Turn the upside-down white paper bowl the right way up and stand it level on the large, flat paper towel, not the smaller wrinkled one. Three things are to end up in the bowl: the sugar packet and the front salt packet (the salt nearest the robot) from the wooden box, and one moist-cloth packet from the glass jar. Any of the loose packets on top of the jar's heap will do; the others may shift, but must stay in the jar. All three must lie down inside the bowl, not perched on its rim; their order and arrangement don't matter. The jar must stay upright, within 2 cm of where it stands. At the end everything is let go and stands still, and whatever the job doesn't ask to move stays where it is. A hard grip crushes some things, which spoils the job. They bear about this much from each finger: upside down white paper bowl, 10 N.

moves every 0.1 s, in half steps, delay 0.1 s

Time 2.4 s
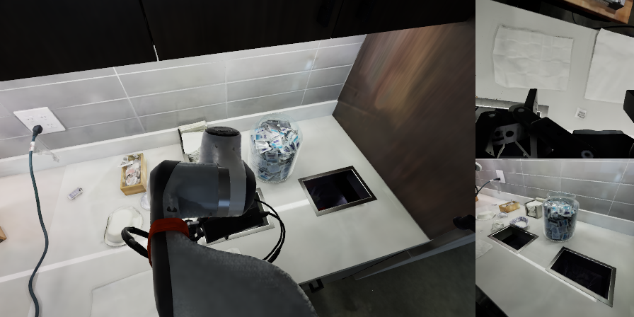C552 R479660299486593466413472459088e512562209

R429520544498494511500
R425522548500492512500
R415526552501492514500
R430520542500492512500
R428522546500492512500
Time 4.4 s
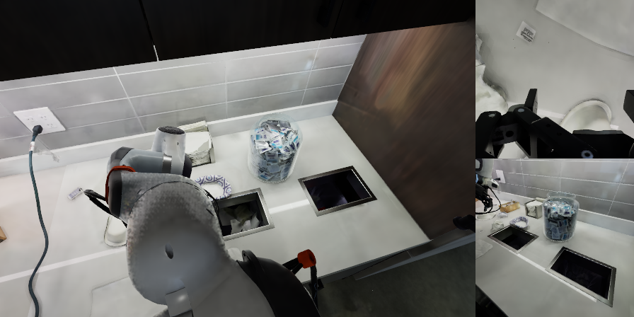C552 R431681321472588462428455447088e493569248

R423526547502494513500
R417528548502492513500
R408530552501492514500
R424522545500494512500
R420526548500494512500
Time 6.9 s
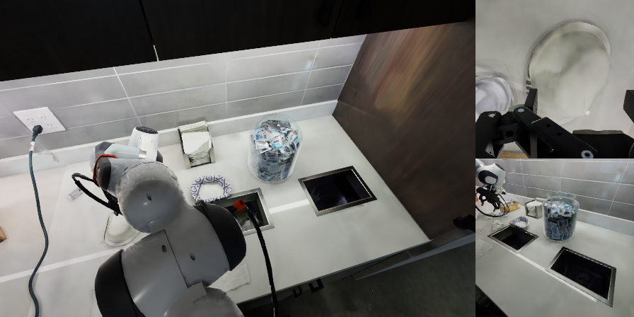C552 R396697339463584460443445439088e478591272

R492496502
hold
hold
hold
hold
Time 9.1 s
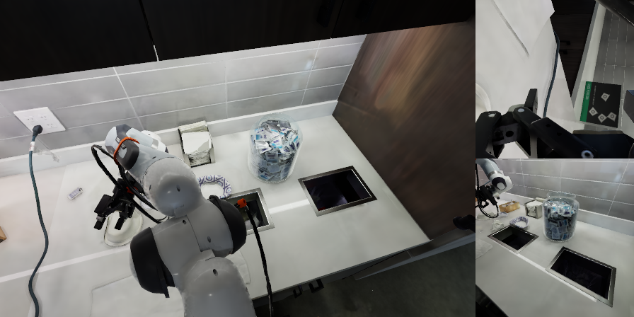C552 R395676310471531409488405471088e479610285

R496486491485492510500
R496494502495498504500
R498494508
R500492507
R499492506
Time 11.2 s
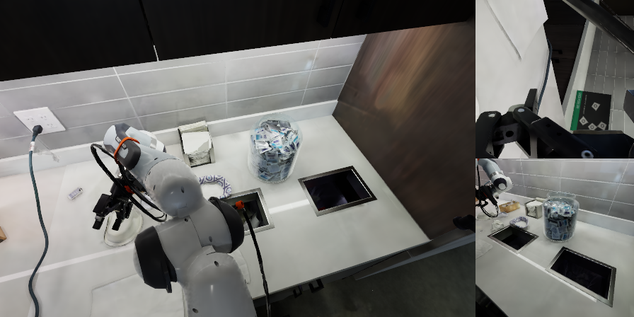C552 R394675313476538411489408463088e478611285

R519512511563490491500
R525516508562490490500
R533518508562490490500
R537520508560490489500
R540518508559490491500
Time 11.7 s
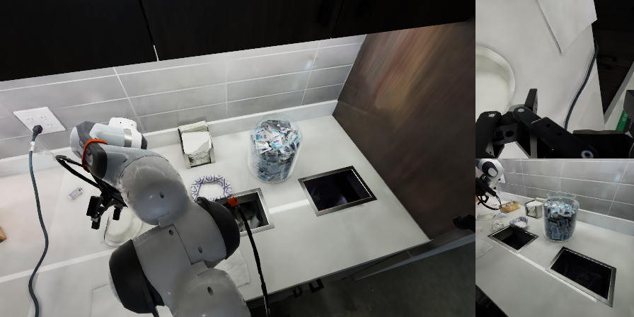C552 R394677318483569429486427433088e476598276

R543518507559488491500
R543518507559488491500
R545516506560488489500
R546516504560488489500
R546516504558488488500
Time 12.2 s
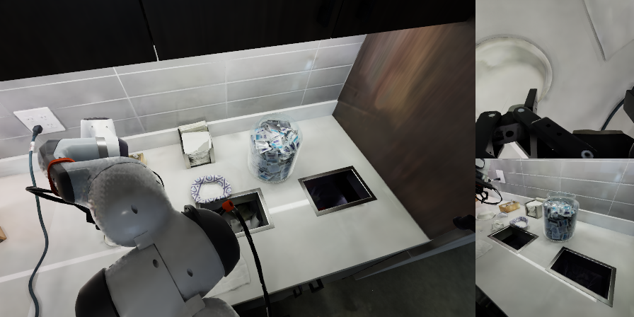C552 R395680322491590457486456411088e477585265

R547516503558490488500
R544518501558492488500
R539522498558492488500
R533528492556490492500
R527532486556486496500
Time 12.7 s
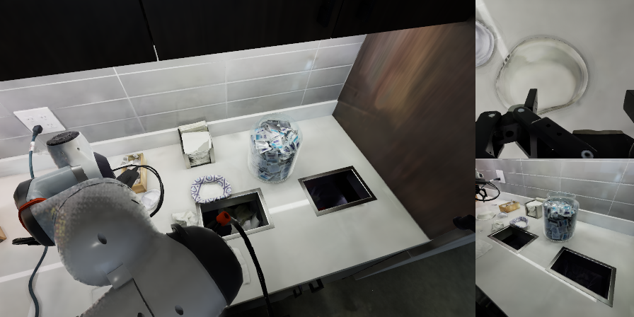C552 R396683326499600491489491401088e478577254

R519538481555484498500
R514544476555484498500
R510546471554484500500
R505548468554482500500
R505544468550482502500
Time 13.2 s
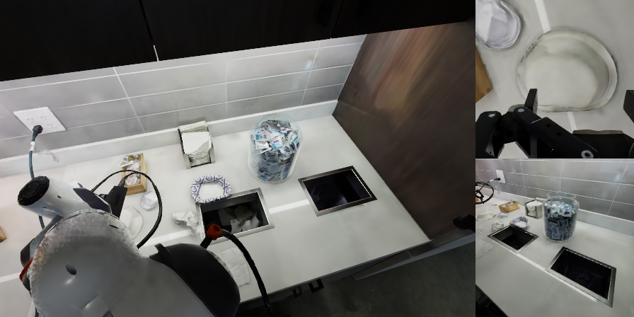C552 R392691325500597526498526403088e477574247

R507538469543484502500
R509532473534486502500
R515520479522490502500
R513518482518492501500
R511518486515492502500
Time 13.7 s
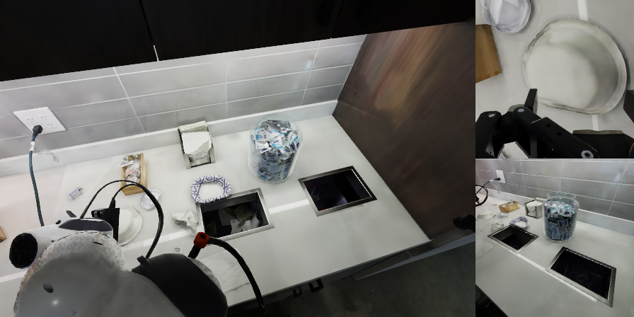C552 R389696323497588548504548412088e474574244

R509522485515492502500
R509526482513492501500
R510528480512492500500
R508528479512490500500
R511524481507492500500
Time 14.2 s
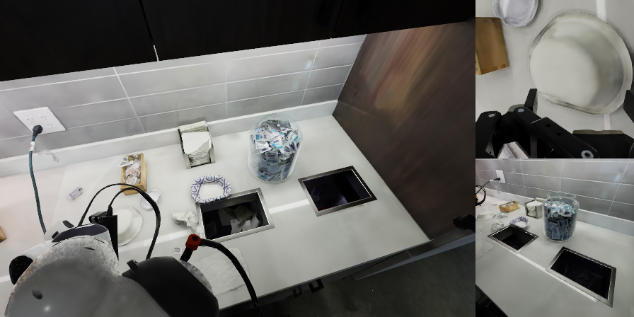C552 R387698323495582557507557418088e472575243

R515518483503494499500
R518514485
R519510488
R519510488
R518510485
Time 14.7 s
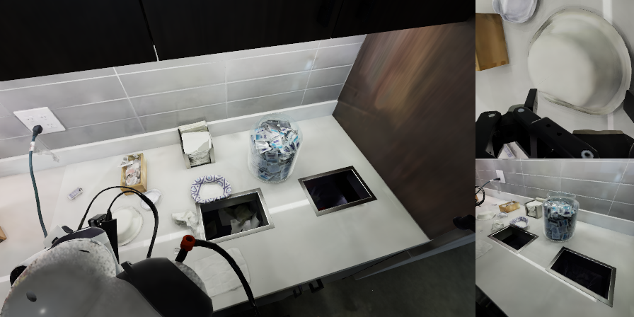C552 R387700322495580559507559420088e471575243

R518508485
R514506488
R511500490
R506494494
R502490497
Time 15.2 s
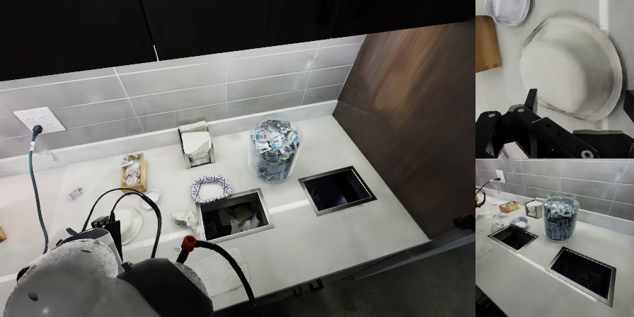C552 R389702321494581558509558419088e471575243

R501490498
R502494501
hold
hold
hold
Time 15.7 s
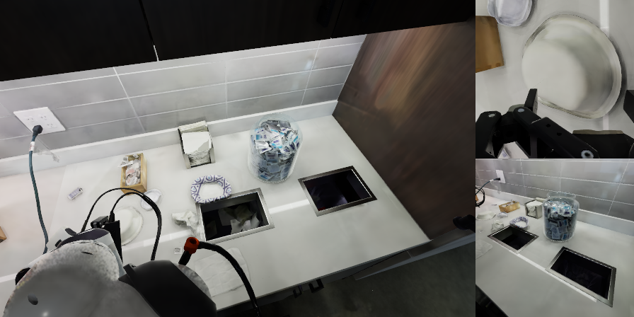C552 R389701320494581558509558419088e472574242

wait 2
R500516504503500499500
R500526507504500500500
R500534507506500501500
R497536505
R492534505
R491532504
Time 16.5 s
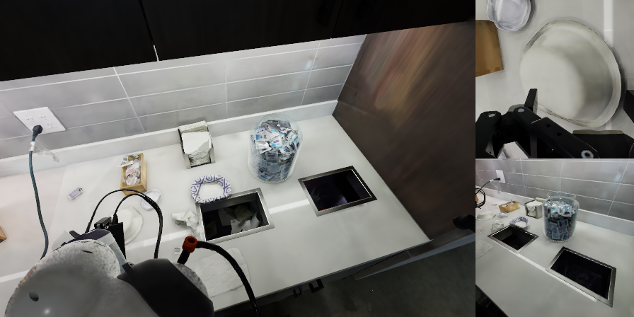C552 R391704321494579560509561421088e470575243

R487528506502500501500
R487528506
R484528507
R483524509
R480518509
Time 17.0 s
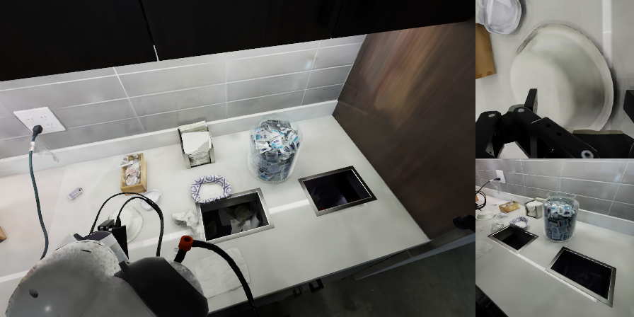C552 R392708321495579561509561421088e469577244

R479512511
R479508511
R479508511
R480508509
R481508508
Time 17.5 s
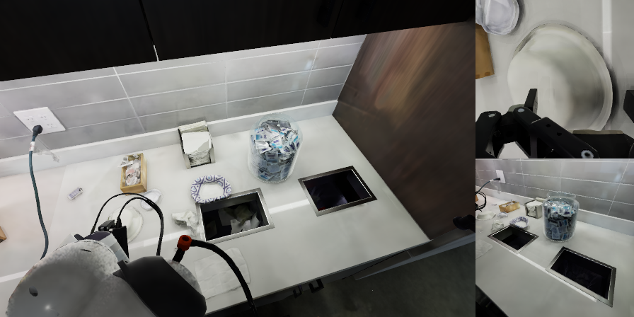C552 R391708321494579561509561421088e468577244

R487508506
R493506503
R497506501
R501506498
R504506498
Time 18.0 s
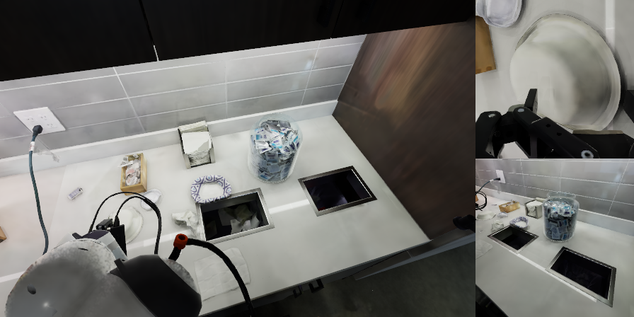C552 R389708322493579561509562422088e467578245

R504506498
R504506498
R504506498
R504506498
R504506498
R504506498
R504506498
R504504500
R507502504
R505502510
R504502516
R502502520501500498500
R502500524503500499500
R500490523512500500500
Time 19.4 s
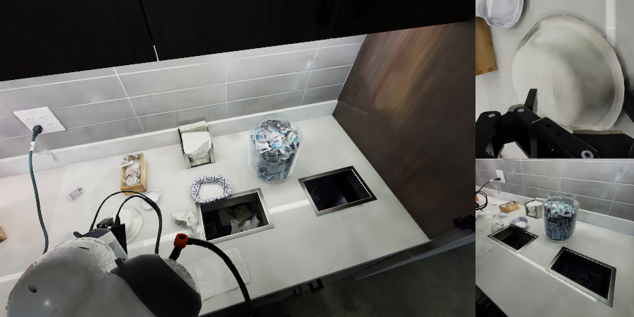C552 R389708324493578562508562422088e466578245

R498480522518500501500
R499462518527500502500
R498448515536502503500
R496432514540502503500
R496420511542502504500
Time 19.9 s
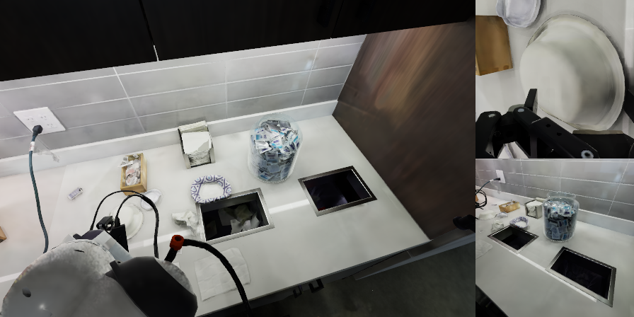C552 R388706327491569572508573432088e465579244

R497412512544502505491
R501404514544502505491
R504414521539504505485
R507428523533504503492
R510442522527504505493
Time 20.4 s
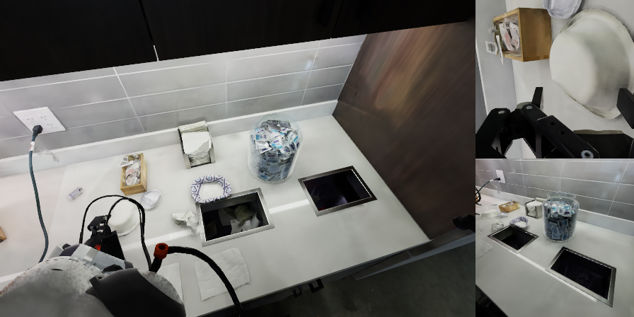C552 R385697330490550586506587451070e463579240

R510454522524502503500
R510464518518502501500
R509470517518502501491
R504470516520502502491
R503470518522502502493
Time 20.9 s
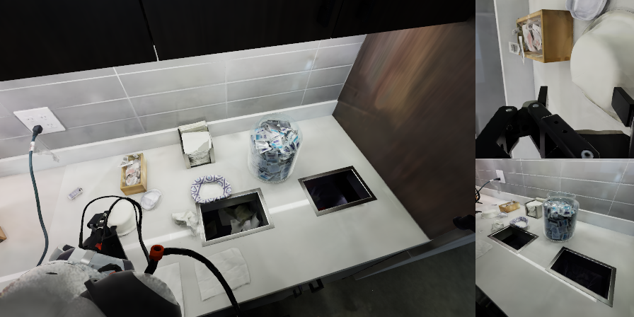C552 R385694334489541591505591460061e462579240

R500472516520502502500
R500474512515502502500
R499472509511502502500
R499470509509502501500
R499468509506502501500
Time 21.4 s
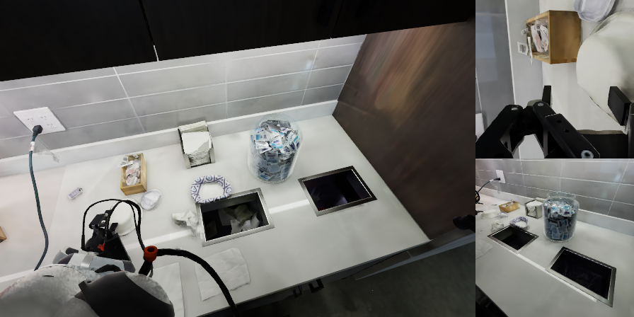C552 R385694335489535593505594465062e460581240

R500468507506502501500
R500470507506502501500
R501474505
R502480501
R504484498
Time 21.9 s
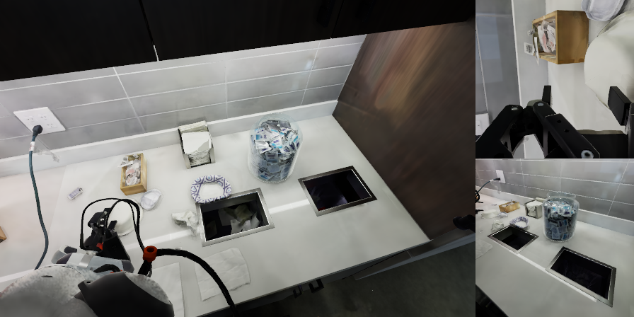C552 R385692336489533594504595468062e460581240

R504490498
R507494497
R508498495
R508502495
R508504495
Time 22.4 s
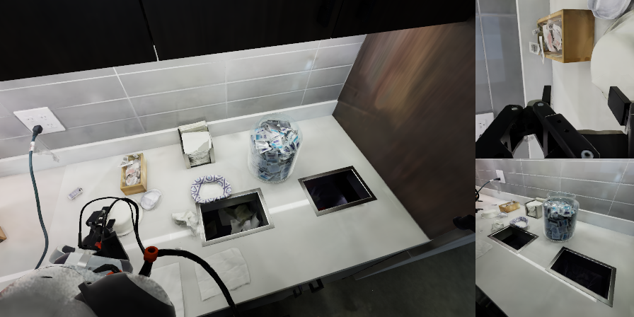C552 R384690336489532594503595468062e461580239

R507502497
R504500498
hold
hold
hold
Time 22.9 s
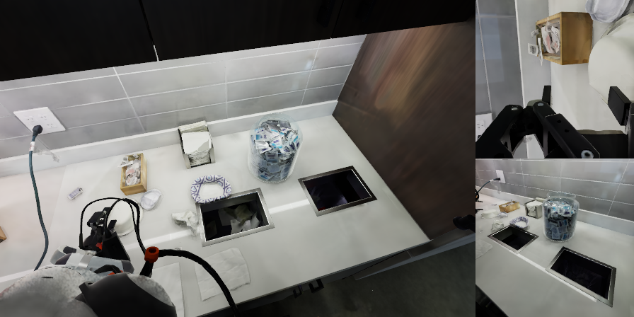C552 R385690336489532594504595468062e461580239

hold
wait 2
R500512496482504499506
R502522489467504497506
R502532485453506497511
R500530488445508498506
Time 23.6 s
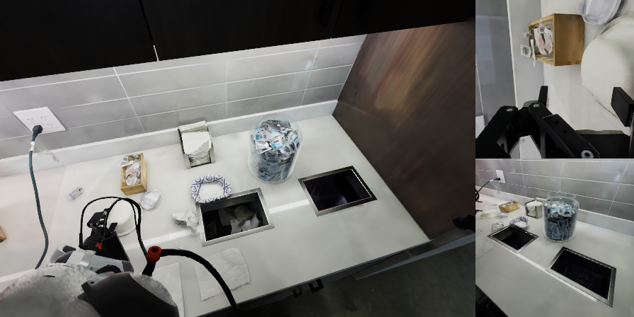C552 R386693334491542590505591458069e463579240

R496530491443508498511
R492530490443506498506
R488534488443506501513
R487536487443506501508
R485542493451504501506
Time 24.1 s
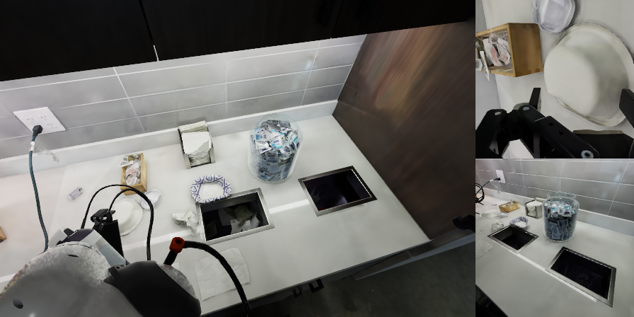C552 R389699330498571570505570429088e468577243

R484544500460502501500
R481540505472502504500
R478542510481502505500
R477542512485502505500
R476542513488502504500
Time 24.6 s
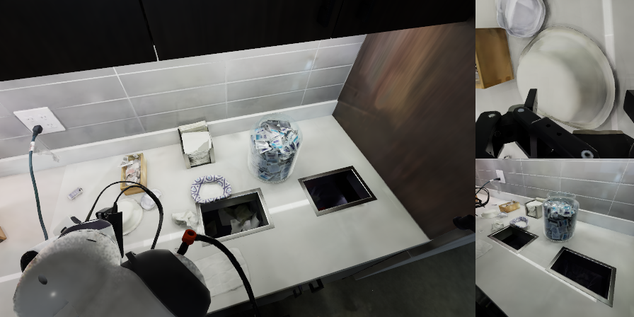C552 R390703329499582557505557418088e469578247

R475540515488502504500
R475534515491502504500
R475532515492502505500
R475532515495502504500
R476532513497502505500
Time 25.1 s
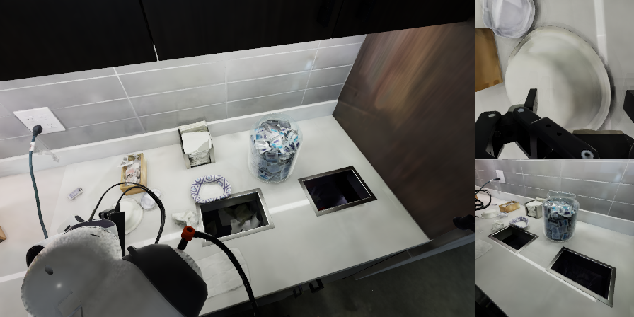C552 R389707329500584554505554416088e468580249

R477526514497502505500
R477522514497502505500
R477516514499502506500
R479514515499502506500
R479512515499502506500
